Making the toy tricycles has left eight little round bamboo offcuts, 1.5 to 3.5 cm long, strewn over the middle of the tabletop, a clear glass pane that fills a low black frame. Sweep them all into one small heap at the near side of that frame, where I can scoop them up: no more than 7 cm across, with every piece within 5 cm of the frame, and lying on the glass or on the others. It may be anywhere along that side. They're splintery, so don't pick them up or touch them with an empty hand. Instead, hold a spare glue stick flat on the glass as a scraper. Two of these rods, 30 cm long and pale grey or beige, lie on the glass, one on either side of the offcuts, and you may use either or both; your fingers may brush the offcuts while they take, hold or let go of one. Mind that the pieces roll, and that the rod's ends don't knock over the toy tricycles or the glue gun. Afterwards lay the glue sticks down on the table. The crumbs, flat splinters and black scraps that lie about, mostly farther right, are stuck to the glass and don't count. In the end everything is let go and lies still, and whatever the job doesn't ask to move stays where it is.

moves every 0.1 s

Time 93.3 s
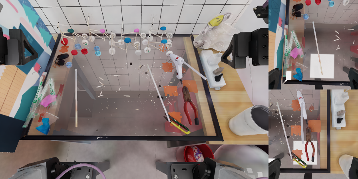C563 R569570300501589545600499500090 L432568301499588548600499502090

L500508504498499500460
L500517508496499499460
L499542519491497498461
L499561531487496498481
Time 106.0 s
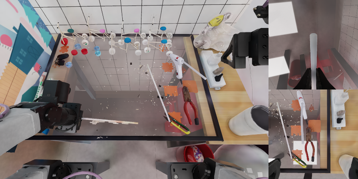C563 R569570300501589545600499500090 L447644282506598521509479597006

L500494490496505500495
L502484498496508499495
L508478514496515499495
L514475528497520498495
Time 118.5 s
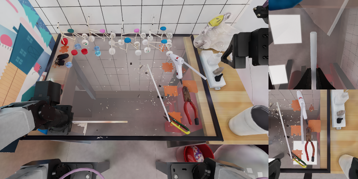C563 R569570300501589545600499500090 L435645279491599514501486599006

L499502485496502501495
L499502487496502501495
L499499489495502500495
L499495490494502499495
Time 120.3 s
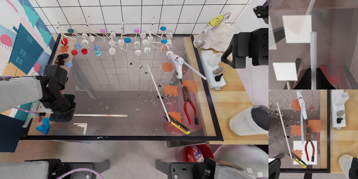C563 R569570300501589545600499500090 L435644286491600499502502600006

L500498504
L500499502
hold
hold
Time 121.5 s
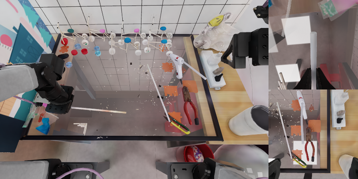C563 R569570300501589545600499500090 L434637294491600500513501599006

L492495528494534499495
L493501530493540499495
L493501533493543500495
L492499536495545501495
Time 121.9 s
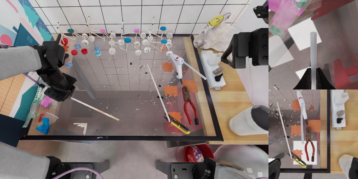C563 R569570300501589545600499500090 L433637305491600498547506588006

L492499536496545502495
L493500534496546503495
L494500533495546503495
L495500533496546504495
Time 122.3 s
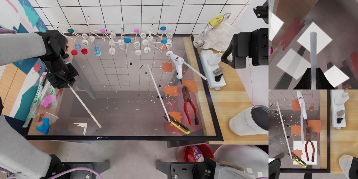C563 R569570300501589545600499500090 L431637318488599499578510561006

L497500533496546504495
L499500530497546504495
L500500530497545504495
L500504523498537504495
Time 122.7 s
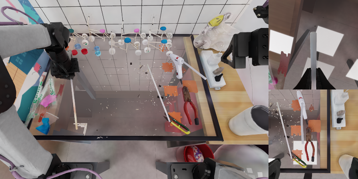C563 R569570300501589545600499500090 L431637327485599502595514529006

L500507517500529503495
L500512509501519502495
L500513507503512501495
L500513505503507501495
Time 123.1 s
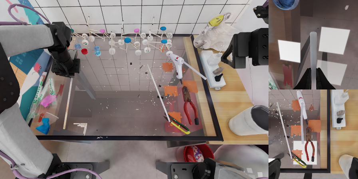C563 R569570300501589545600499500090 L431639329484599504598516507006

L500510503502504500495
L500507504502503500495
L501506504502503500495
L501506503
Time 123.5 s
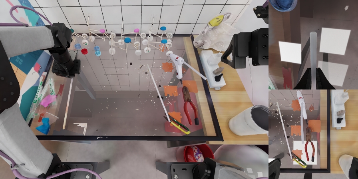C563 R569570300501589545600499500090 L431639330483598506599516506006

L501506502
L501505501
L501503501
L501502501
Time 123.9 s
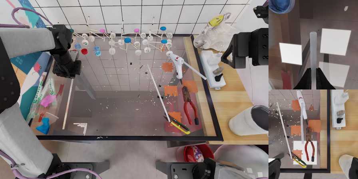C563 R569570300501589545600499500090 L431641330483598507599516504006

hold
hold
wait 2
L500503499
L500506499501500499495
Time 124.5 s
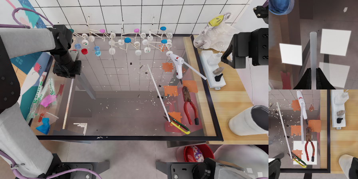C563 R569570300501589545600499500090 L431641330483598507599516504006

L501509500
L500509501502500500495
L500506503503500500495
L500505503503500500495
